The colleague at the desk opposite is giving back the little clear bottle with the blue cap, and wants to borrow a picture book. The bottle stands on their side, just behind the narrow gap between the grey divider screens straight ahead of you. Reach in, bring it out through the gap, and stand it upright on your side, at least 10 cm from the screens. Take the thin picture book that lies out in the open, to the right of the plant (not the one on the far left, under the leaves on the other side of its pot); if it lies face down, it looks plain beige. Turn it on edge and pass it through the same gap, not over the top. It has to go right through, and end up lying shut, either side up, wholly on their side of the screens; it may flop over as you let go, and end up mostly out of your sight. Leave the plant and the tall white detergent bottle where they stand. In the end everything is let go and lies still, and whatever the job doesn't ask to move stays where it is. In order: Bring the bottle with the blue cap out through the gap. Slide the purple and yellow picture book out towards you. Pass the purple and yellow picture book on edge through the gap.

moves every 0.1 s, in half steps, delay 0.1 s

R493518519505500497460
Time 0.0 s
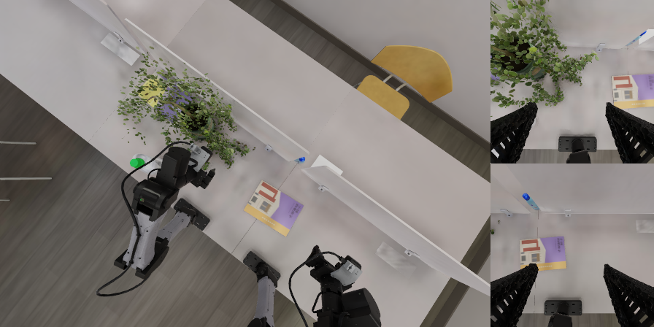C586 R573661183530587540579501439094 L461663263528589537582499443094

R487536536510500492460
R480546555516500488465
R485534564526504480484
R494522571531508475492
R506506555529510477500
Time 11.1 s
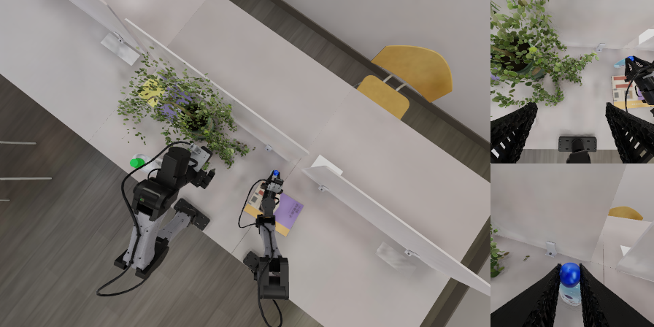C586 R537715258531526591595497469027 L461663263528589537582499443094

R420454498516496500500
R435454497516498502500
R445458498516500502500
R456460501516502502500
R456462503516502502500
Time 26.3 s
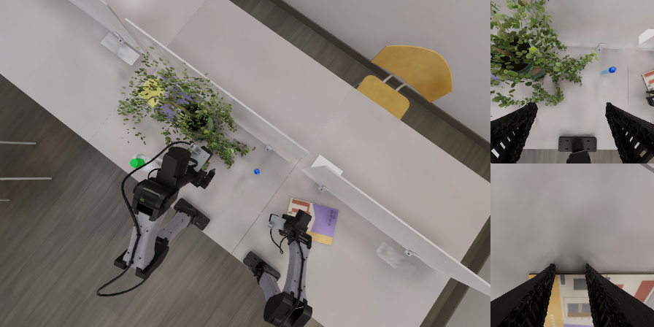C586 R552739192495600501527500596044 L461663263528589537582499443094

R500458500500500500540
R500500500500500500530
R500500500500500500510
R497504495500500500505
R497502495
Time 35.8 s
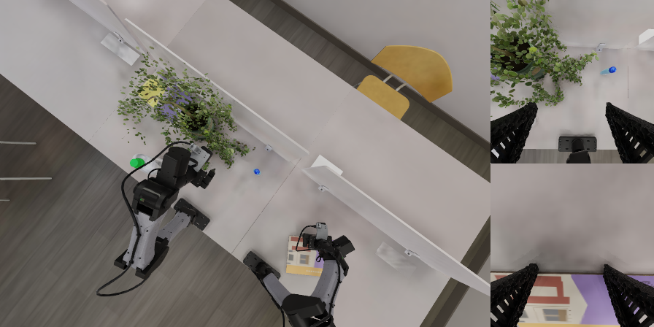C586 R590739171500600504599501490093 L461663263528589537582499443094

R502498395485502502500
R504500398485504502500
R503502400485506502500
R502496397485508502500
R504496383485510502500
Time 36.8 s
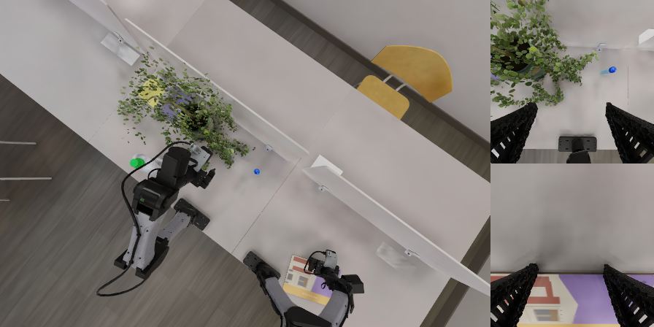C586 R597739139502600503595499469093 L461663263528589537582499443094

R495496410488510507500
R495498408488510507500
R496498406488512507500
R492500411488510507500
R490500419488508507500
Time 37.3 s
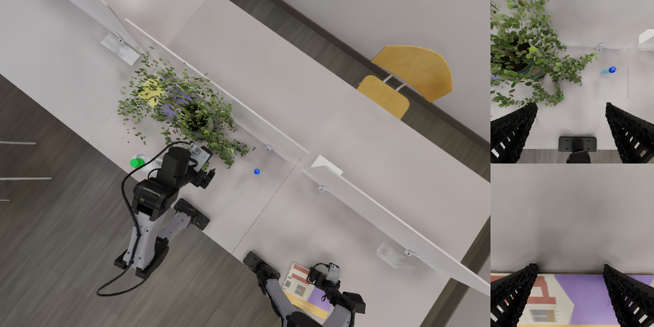C586 R598739124502600504590500456093 L461663263528589537582499443094

R489500431488506507500
R488500449487502509500
R489500454487500509500
R491500454487500509500
R490498452487502509500
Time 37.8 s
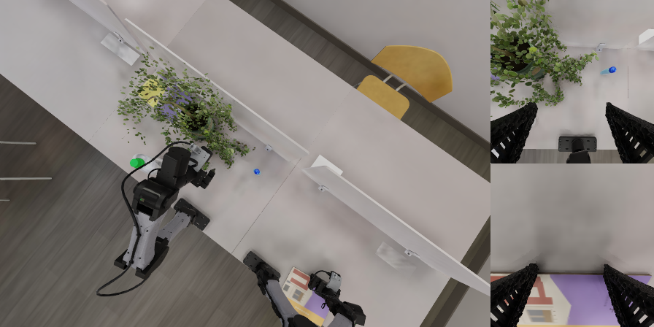C586 R599739116503600504587500451093 L461663263528589537582499443094

R489500454488502507500
R488498458488502507500
R488498458488502507500
R490498458488502507500
R492500461490502508500
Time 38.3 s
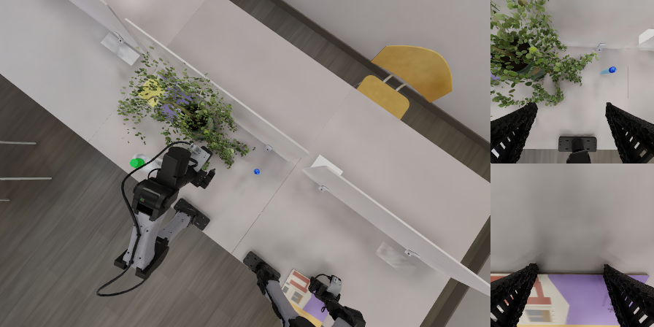C586 R598739112503600504585500447093 L461663263528589537582499443094

R492500467490500508500
R491498473490498508500
R491500477490496508500
R491500477490496508500
R500500500500500500500
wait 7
R498478499504506501464
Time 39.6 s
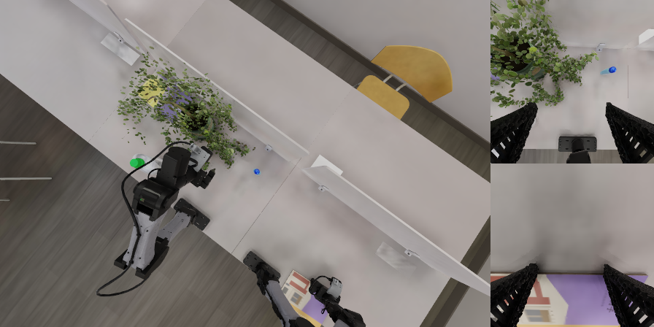C586 R598739110503600504584500446093 L461663263528589537582499443094

R500454500508514502464
R495430495515528504482
R487408493523536506500
R472414482528542505500
R456424480531544506500
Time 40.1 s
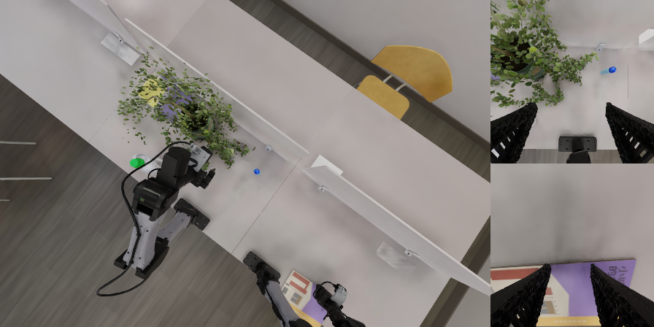C586 R599734107504599510575504434058 L461663263528589537582499443094

R444438477531542506500
R446440476532542504500
R453442473531540502500
R458442472531540502500
R458444472531540500500
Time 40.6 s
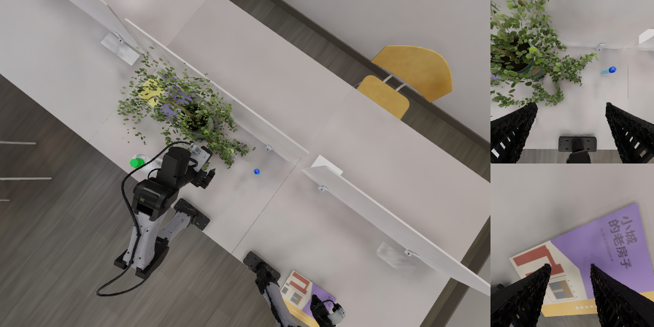C586 R590729098506596526551520416058 L461663263528589537582499443094

R455448474532540502500
R452454477536540503500
R454458478536538505500
R456462480538538506500
R456462480538538506500
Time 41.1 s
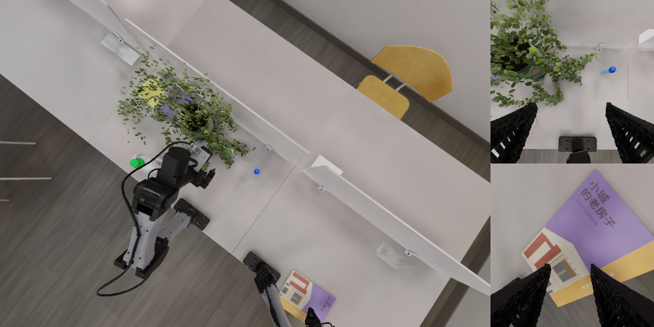C586 R581724086516591538525533409058 L461663263528589537582499443094

R456460480540540504500
R456458480540540504500
R459460483540540504500
R462462486540540504500
R467472491540540504500
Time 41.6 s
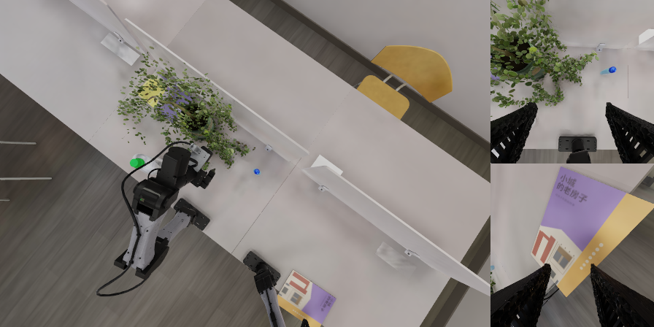C586 R572722076528584547498549413058 L461663263528589537582499443094

R469480492543540503500
R478496498541540502500
R487506503539538502500
R496504509532530502500
R501504513527524501500
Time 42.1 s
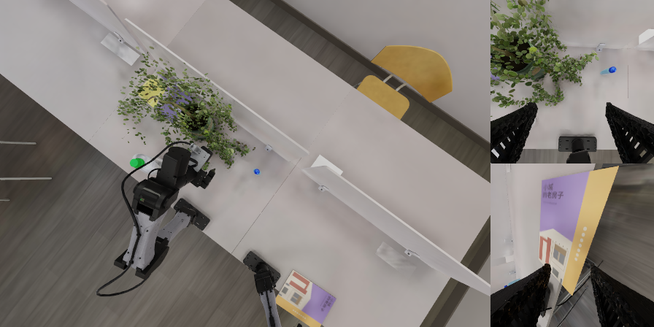C586 R566725071539575553475564427058 L461663263528589537582499443094

R503504513523520500500
R501506513519516499500
R501508513517514498500
R501506513516512500500
R503506511516512500500
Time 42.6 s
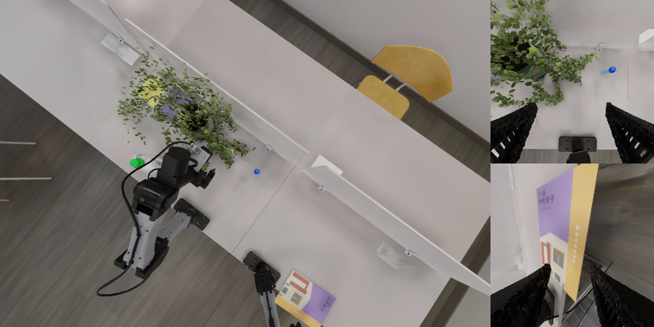C586 R565729070545571554467569436058 L461663263528589537582499443094

R501506511515512500500
R501504513515510500500
R501498513513508499500
R503492511511504499500
R505488514511502499500
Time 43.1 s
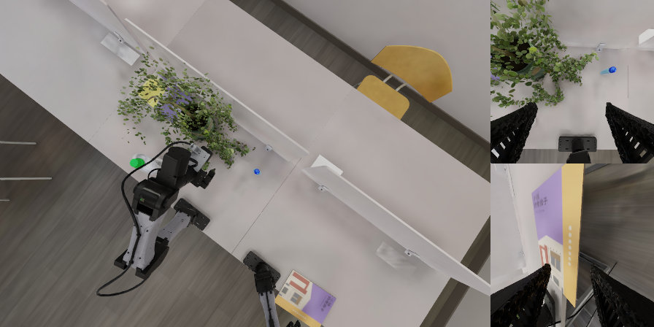C586 R565732070548570553463571441058 L461663263528589537582499443094

R502488515511502499500
R502488515509500498500
R502488515509500498500
R502488515509500498500
R500488515509500498500
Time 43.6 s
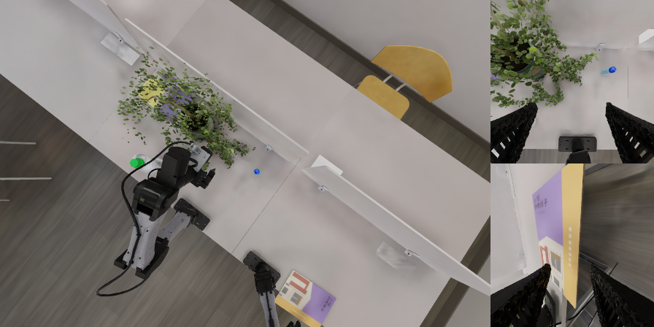C586 R565732070549569553462572441058 L461663263528589537582499443094

R500490515508500500500
R499492512506500500500
R498496508
R498498506
hold
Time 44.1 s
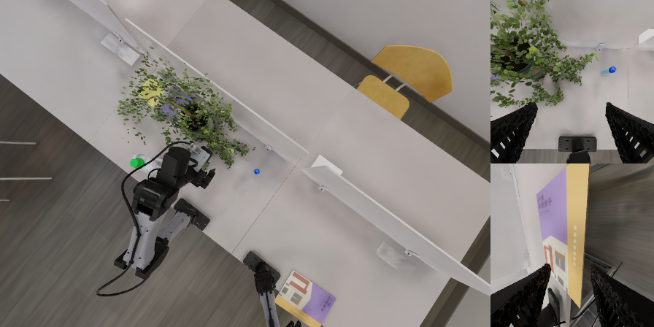C586 R566731072549567556462574444058 L461663263528589537582499443094

hold
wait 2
R504510499498498499500
R510522503
R515532506498496499500
R519540507
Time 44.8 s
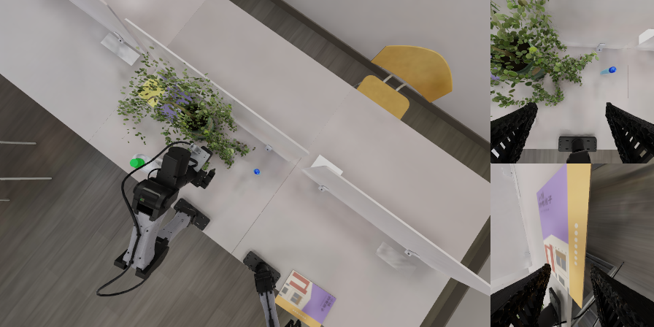C586 R565731073549566557462575446058 L461663263528589537582499443094

R524540502494496498500
R523532498492496500500
R522528495492498500500
R520526495492500500500
R519524499494500500500
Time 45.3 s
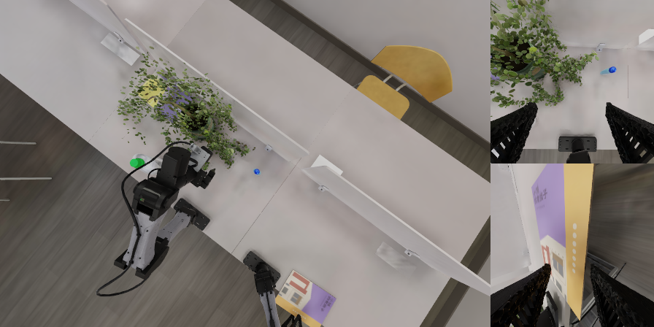C586 R567736076548565559464576446058 L461663263528589537582499443094

R519524499494502500500
R521524499494502500500
R519522497492502500500
R517516492492500500500
R516512488492500500500
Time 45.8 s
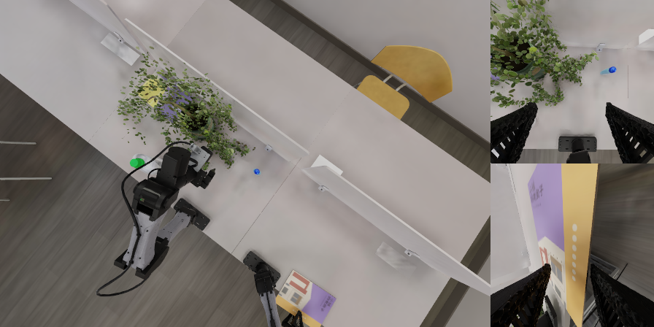C586 R569738078548565559464576446058 L461663263528589537582499443094

R512510487492502500500
R512510487492502500500
R512510487492502500500
R511508490494500498500
R506504493
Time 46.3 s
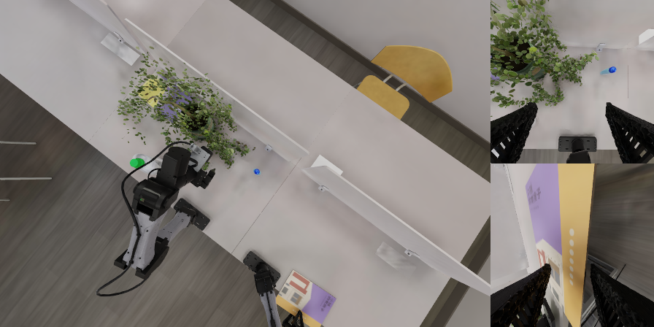C586 R570739077548566558463575445058 L461663263528589537582499443094

R503502495
hold
hold
hold
hold
R501500498500500500460
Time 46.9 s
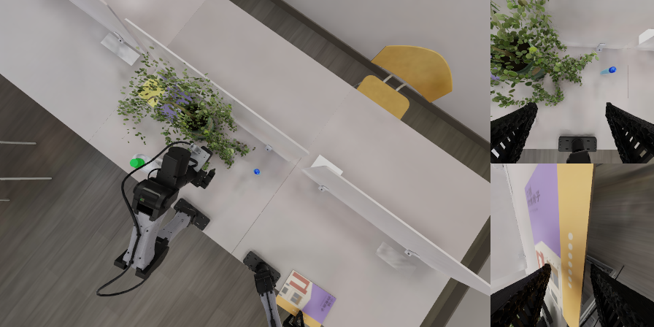C586 R571740077548567557464574444058 L461663263528589537582499443094

R501500498500500500460
R501498498500500500462
R499500498498500501477
R497504495495498503478
R496506493495498503479
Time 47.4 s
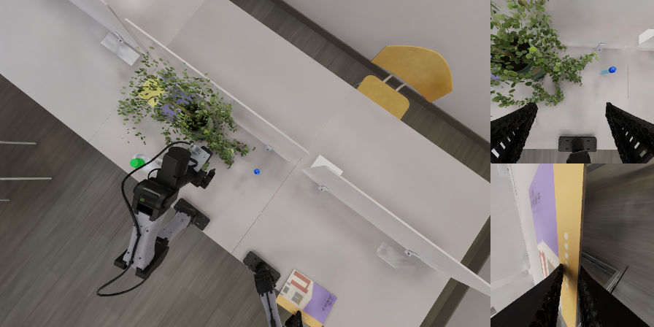C586 R571739077550565558464576446022 L461663263528589537582499443094

R496506493495498503479
R496506493495498503490
R496506493495498503490
R496506493495498503490
R499490496495498503490
R501474498495498503490
R503448503495498503490
R506422510
R513388522495502503490
R521366537498504501480
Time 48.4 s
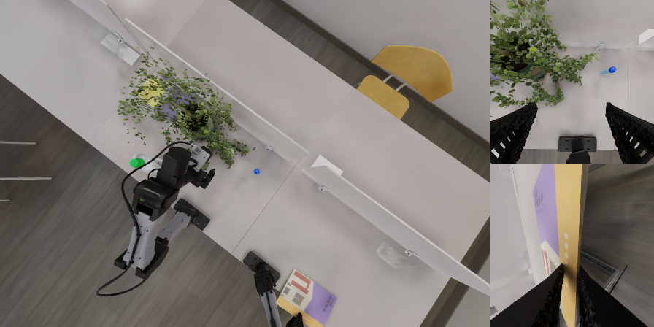C586 R572734078549566557464575445019 L461663263528589537582499443094

R528354553500508500483
R535352565503510497486
R542356577504514486488
R547362582504516478492
R546378595500516469495
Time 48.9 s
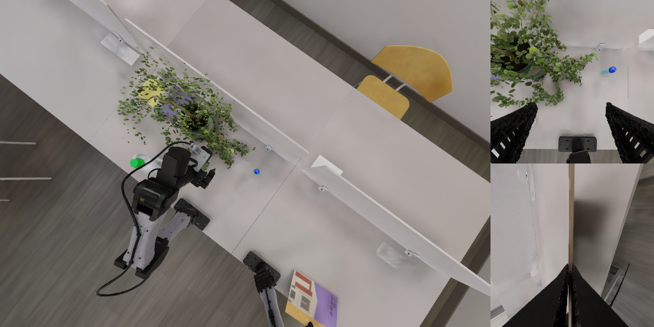C586 R578710086550569552463571441005 L461663263528589537582499443094

R549384612504514460500
R547400622509510457500
R545414613509506457496
R539428603509504459496
R530442574511504466496
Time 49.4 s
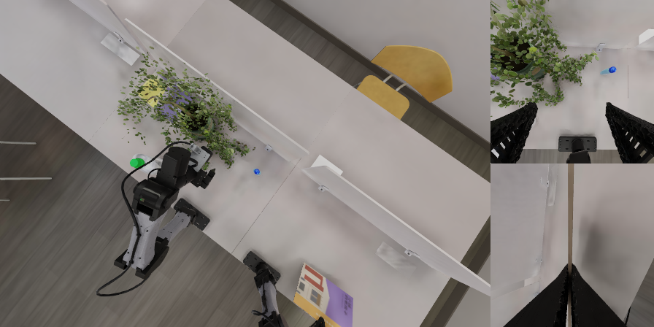C586 R584696104560567545472570434005 L461663263528589537582499443094

R528444574509500465496
R531444580506498462496
R530444601502494459496
R524442581506494462496
R524442574506494462496
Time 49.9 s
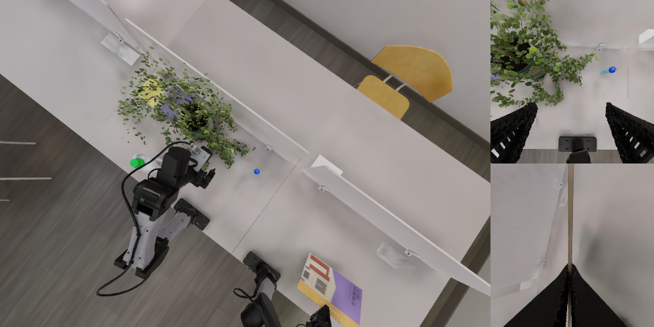C586 R588692118566562543481569430005 L461663263528589537582499443094

R525446577504492462496
R520448596500488459496
R514448572501490465496
R513450563499492463496
R510456567496490462496
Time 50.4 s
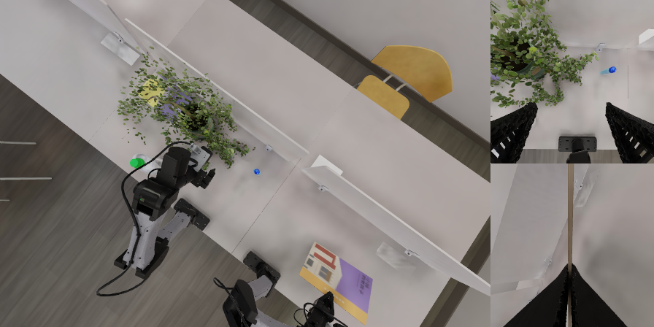C586 R590687133571554545494569428005 L461663263528589537582499443094

R502460587492486459496
R504454565495488464496
R502450556494490459496
R499456560494490459496
R488458579491484454496
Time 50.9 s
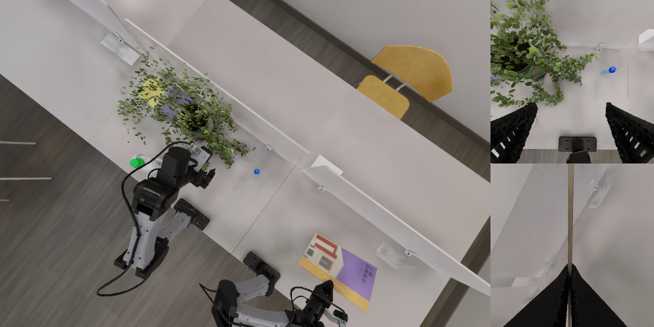C586 R589687147573548549507566425005 L461663263528589537582499443094

R480454584492482450496
R482450576493486449496
R484450568495488449496
R481450565497488448496
R478448560501490447496
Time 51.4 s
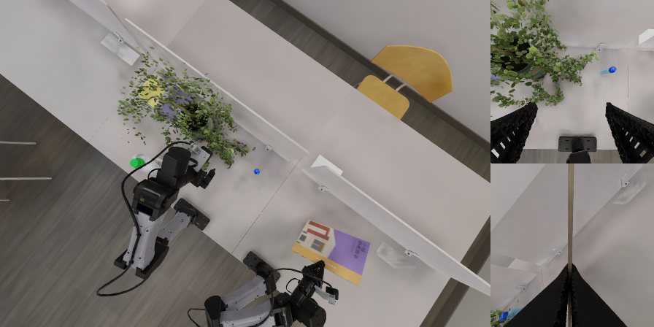C586 R581688166570541558530557423005 L461663263528589537582499443094

R476446560503490447496
R474442559505490448496
R472440559508490446496
R473438557512492447496
R471440556514492448496
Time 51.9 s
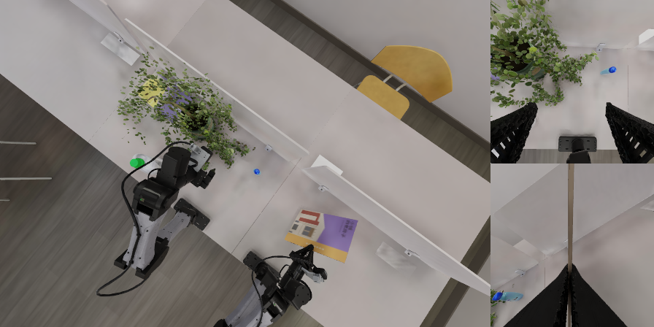C586 R570691181565535567552544427005 L461663263528589537582499443094

R471436555516492448496
R473434557517490449496
R472436559519490451496
R469436562520490454496
R465434563522488456496
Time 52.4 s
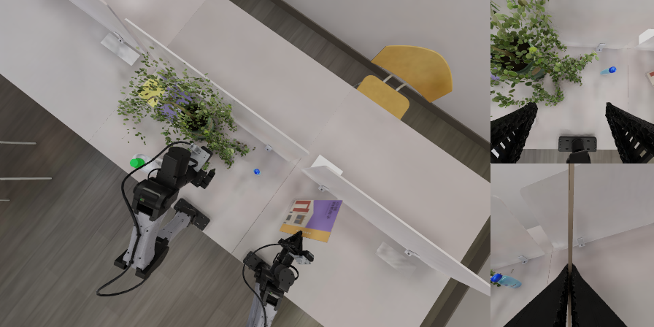C586 R560693194560528575570527434005 L461663263528589537582499443094

R463430565526486457496
R461434562525486459496
R460434558526486463496
R473432540526490470496
R477436531527490476496
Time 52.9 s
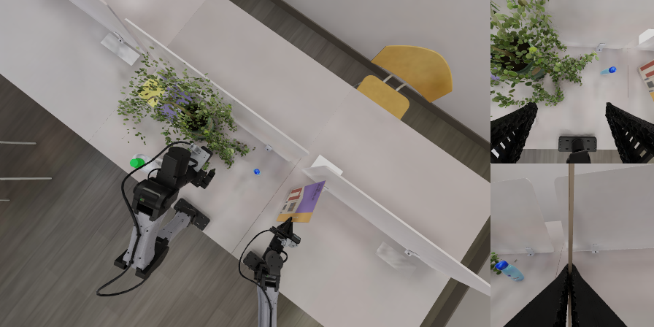C586 R551694208553521582582510444005 L461663263528589537582499443094

R480438528526490478496
R476440529526490480496
R477440525525490482496
R480438520527492484496
R485436517526494486496
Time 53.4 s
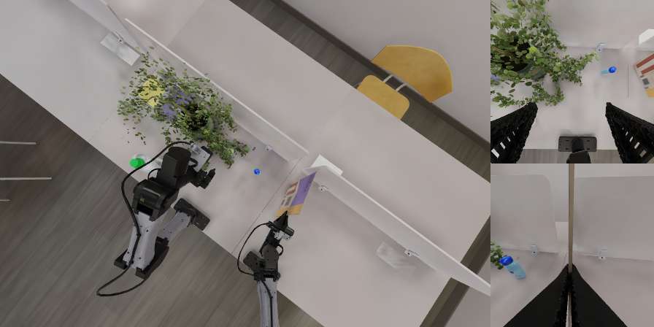C586 R546695214549517585586501450005 L461663263528589537582499443094

R486436515526494488496
R488436515525494490496
R487436517525494490496
R487436517525494490496
R488436513525494492496
